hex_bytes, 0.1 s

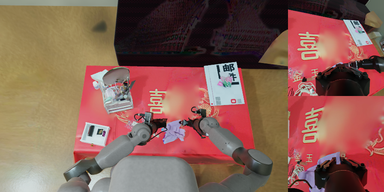R 232 1401 406, -41 86 30, 91 42 3, 12. L 128 1256 385, 52 72 46, 85 -43 -30, 0. Camera 1426, -1 92 40, 100 1 0

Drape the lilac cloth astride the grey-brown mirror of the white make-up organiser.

82F80F80C7FB81E7F7FFF800800800800800800FFF
